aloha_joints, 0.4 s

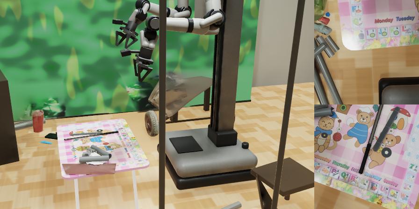R joints 14 19 -19 -130 6 73 -2, 473 -83 495, 51 23 -83, 41 -91 -1, 89. L joints 10 25 6 -112 19 79 -4, 452 297 421, 29 -1 -96, -2 -100 1, 89. Torso joints 640. Base. Camera 737 1835 857, -22 -91 -34, -97 23 0
[0.180, 0.431, 0.103, -1.949, 0.325, 1.374, -0.065, 0.99, 0.238, 0.339, -0.329, -2.274, 0.107, 1.277, -0.040, 0.99, 0.640, 0.000, 0.000, 0.000]

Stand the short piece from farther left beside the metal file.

[0.180, 0.431, 0.103, -1.949, 0.325, 1.374, -0.065, 0.99, 0.238, 0.339, -0.329, -2.274, 0.107, 1.277, -0.040, 0.99, 0.640, 0.019, -0.002, -0.011]
